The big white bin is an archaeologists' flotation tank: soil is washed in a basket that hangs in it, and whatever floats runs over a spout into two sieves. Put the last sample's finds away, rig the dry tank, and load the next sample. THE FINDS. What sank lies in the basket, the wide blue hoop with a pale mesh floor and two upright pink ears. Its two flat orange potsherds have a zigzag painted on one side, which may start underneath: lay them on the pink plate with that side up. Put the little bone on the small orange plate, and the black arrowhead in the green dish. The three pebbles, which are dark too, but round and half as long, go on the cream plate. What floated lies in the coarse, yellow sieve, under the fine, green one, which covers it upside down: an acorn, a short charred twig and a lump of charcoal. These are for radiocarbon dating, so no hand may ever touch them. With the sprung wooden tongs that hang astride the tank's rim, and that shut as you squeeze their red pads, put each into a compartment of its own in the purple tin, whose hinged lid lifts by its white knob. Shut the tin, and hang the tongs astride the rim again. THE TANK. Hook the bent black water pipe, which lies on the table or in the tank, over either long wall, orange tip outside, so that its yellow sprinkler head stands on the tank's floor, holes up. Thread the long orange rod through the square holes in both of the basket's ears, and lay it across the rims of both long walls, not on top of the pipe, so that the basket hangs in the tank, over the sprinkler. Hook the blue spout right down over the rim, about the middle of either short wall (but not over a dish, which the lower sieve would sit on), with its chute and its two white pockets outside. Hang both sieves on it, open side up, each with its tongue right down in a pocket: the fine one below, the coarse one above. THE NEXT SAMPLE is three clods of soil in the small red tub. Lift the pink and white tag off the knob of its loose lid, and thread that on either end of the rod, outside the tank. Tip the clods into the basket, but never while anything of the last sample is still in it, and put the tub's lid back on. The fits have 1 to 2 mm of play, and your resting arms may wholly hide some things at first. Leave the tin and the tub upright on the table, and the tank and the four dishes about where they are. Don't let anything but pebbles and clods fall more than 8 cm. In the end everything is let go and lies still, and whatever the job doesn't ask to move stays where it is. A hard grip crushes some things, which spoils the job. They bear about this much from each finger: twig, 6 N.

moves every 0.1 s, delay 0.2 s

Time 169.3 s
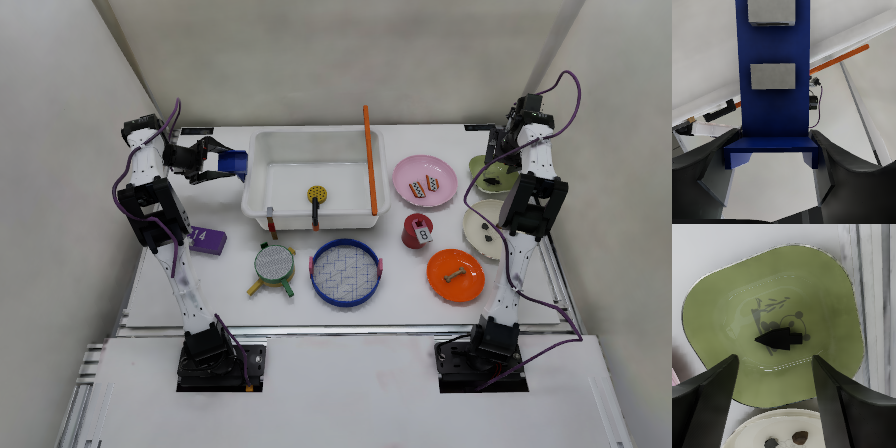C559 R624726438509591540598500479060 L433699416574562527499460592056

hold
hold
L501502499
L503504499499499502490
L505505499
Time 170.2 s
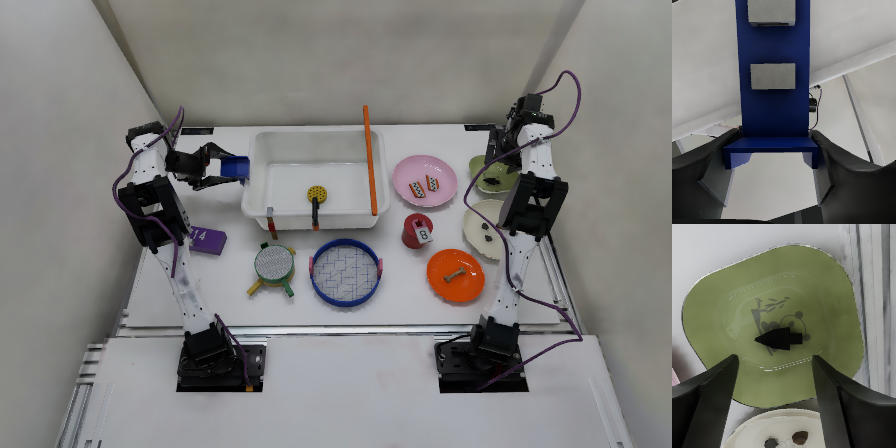C559 R624726438509591540598500479060 L434704415574562526497464593056

L505501501499500505490
L505504500498500505490
L505506500497500506490
L504509500495500506490
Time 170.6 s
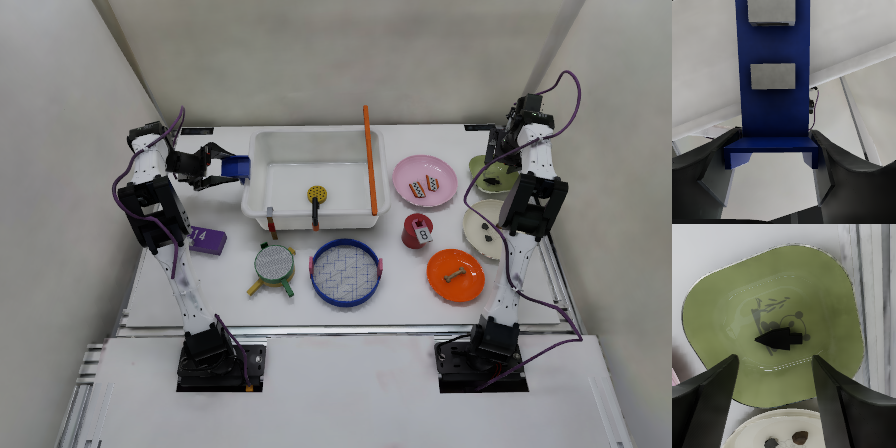C559 R624726438509591540598500479060 L435704415574562527496465593056

L504511500495501506490
L503514500494501506490
L502515500492501505490
L501515500492500503490
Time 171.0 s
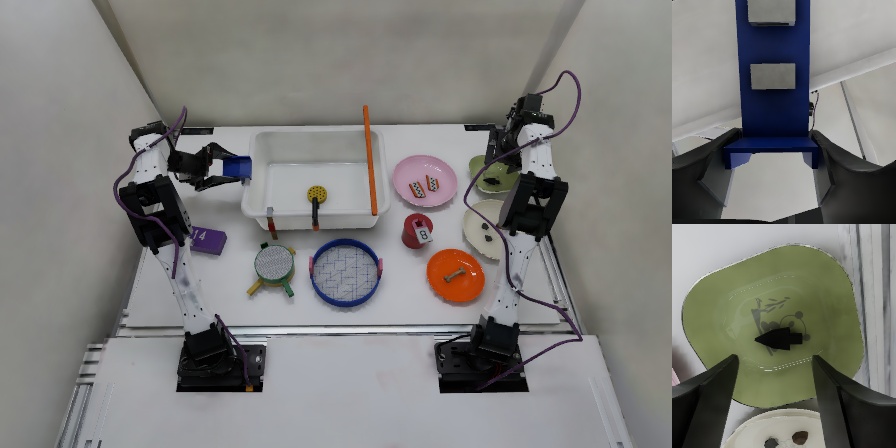C559 R624726438509591540598500479060 L435705415573563525496467594056

L501515501492500503490
L501513500492500503490
L501509500494500503490
L501507500495500503490
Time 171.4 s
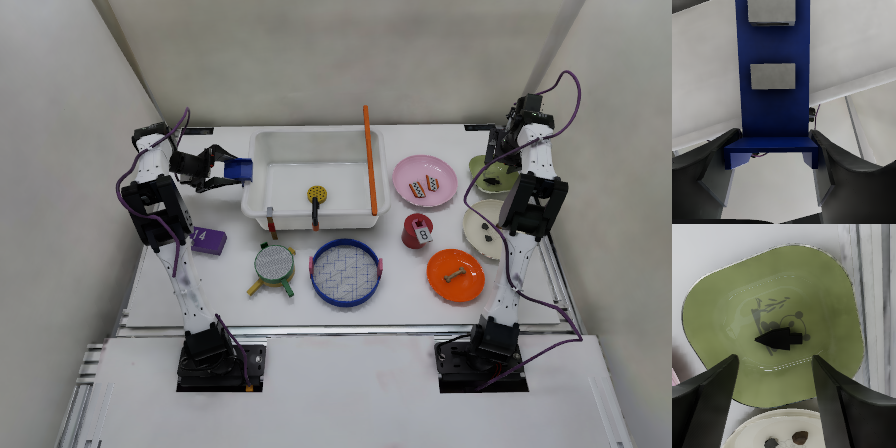C559 R624726438509591540598500479060 L435707416573565523497470595056

L501506500496500503490
L501506500496500503490
L501506500496500503490
L501506500497500502490
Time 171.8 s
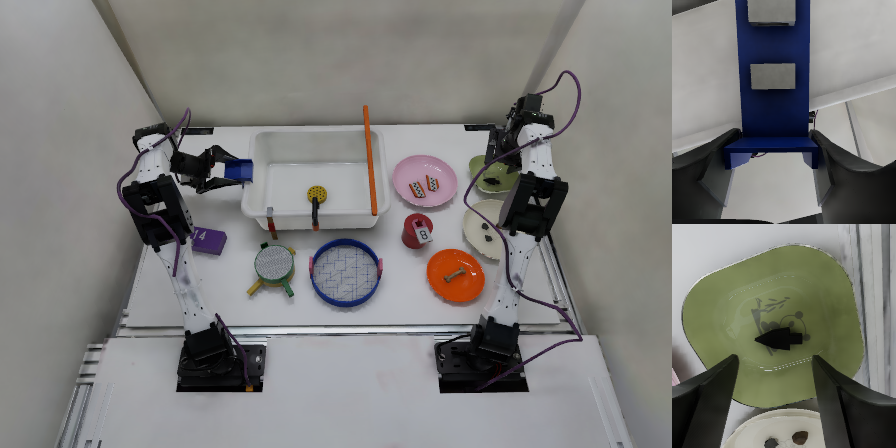C559 R624726438509591540598500479060 L436708416572566522496472596056

L500505500
L500504500
L500504500
L500504500
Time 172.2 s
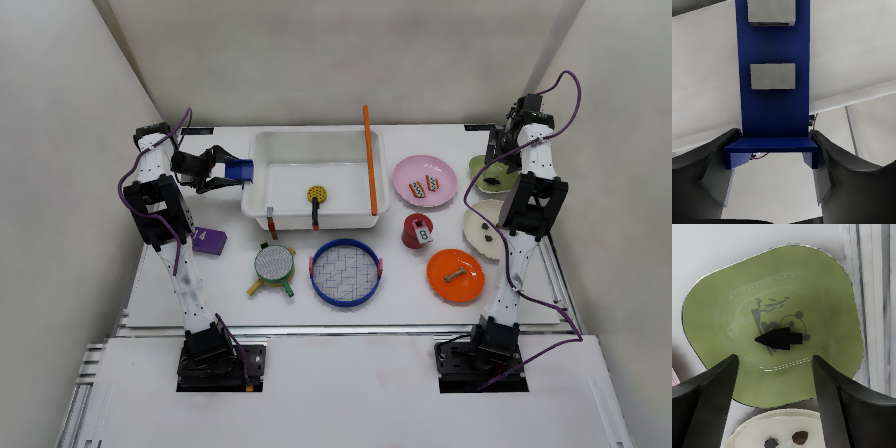C559 R624726438509591540598500479060 L436708416572567520496474597056

L500504500
L500504500
L500503500
L500503500
L500503499
L500503499
L500503499
L500503499
L500503499
L500503499
L500502500
L500502500
L500500500
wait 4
R500500500500500500474 L500500501501500500532
R500500500500500500474 L500500501501500500532
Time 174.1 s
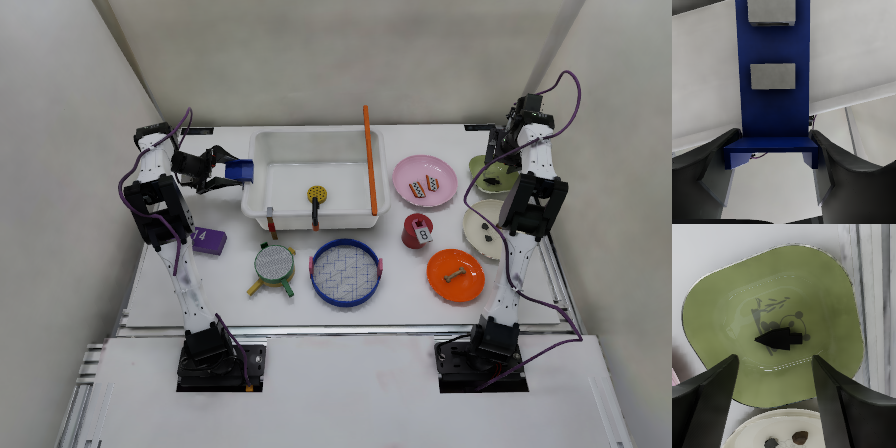C559 R624726438509591540598500479060 L436708415572567520496475597056

R500500500500500500482 L500499500501500500530
L500494501
L500490501503499498500
L500490501503499498500
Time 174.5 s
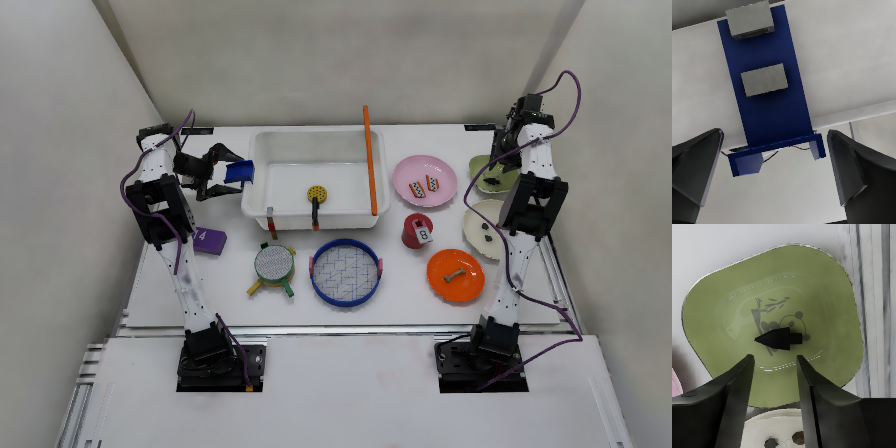C559 R624726438509591540598500479035 L436711415570569518498477597086

L500490500502499498500
R494497496500499500500 L494488499504499498500
R488494492500498500500 L488486498506499498500
R483491489500497500500 L484486497507500498500
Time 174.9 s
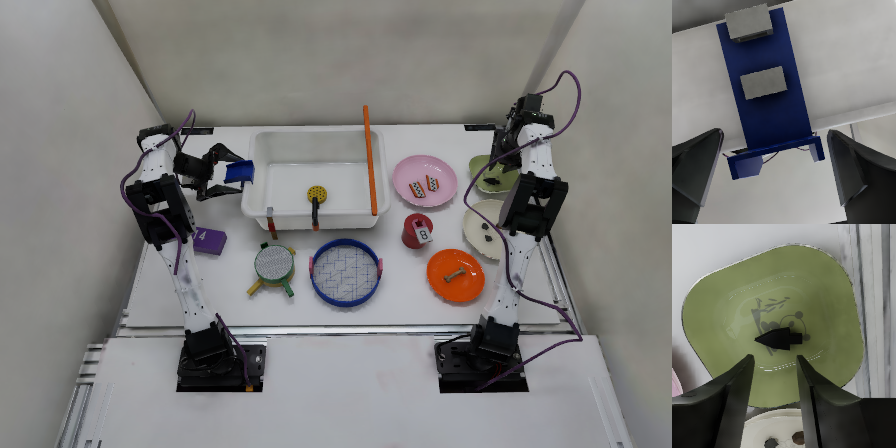C559 R624727438509591540598500479035 L436712415570569518498477597086

R480481492502497500500 L480485496508499499500
R475471496505496499500 L477484496509499499500
R471470496505495499500 L476483496511500499500
R464472489504494499500 L480482496510501499500
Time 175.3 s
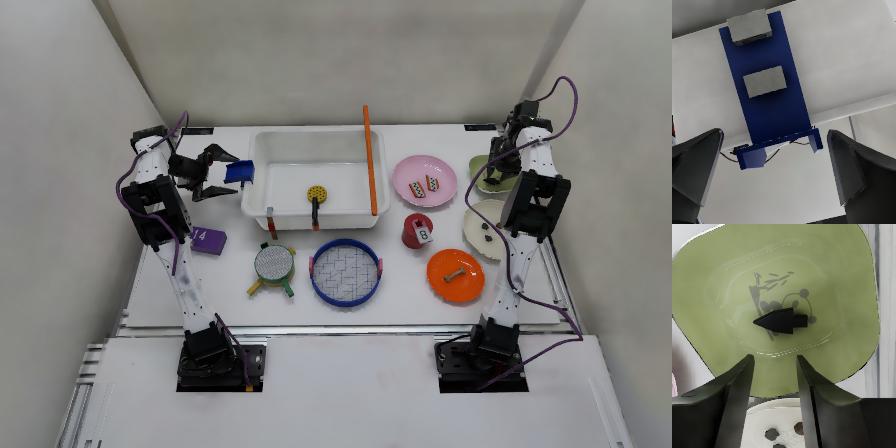C559 R621729433507593535598500480035 L432711415571568521497473596086

R460473486503494500500 L483482496510501500500
R457474483503494500500 L487482497508501500500
R457472484503494500500 L492482498507501500500
R457472483503494500500 L496483499505500500500
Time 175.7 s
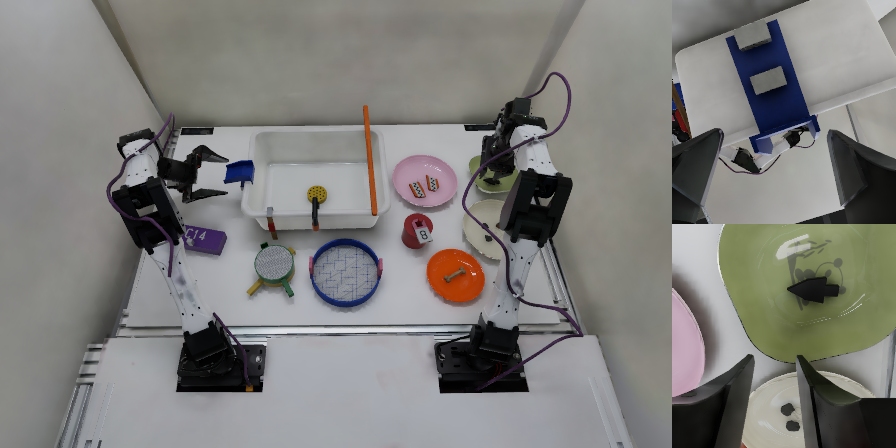C559 R612723428505593536599500485035 L425711414571566526497467594086

R458473482502494501500 L497483500504500500500
R459476479501495501500 L498483500504500499500
R459477477501495501500 L498483500504500499500
R458479474499495501500 L498483501504499499500
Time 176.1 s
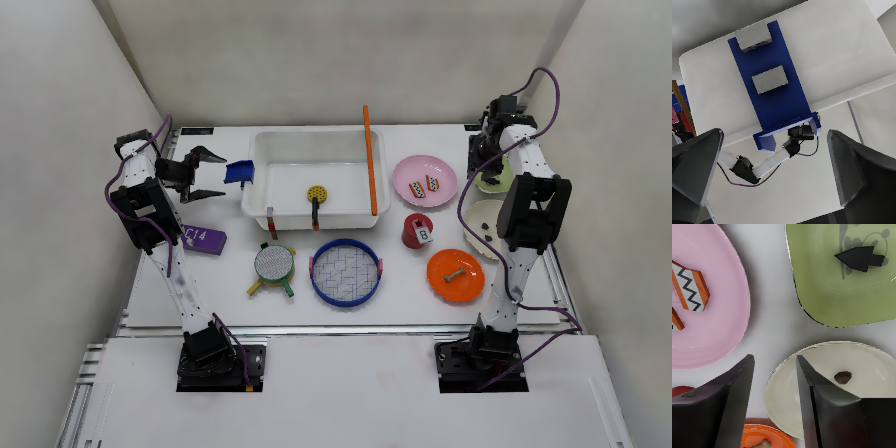C559 R600715422502593538600501492035 L424711413571566526498465594086

R457479472499495500500 L498484501503499500500
R458479472498495500500 L498487500
R459481469497495500500 L499491500
R461481469497496500500 L500496500
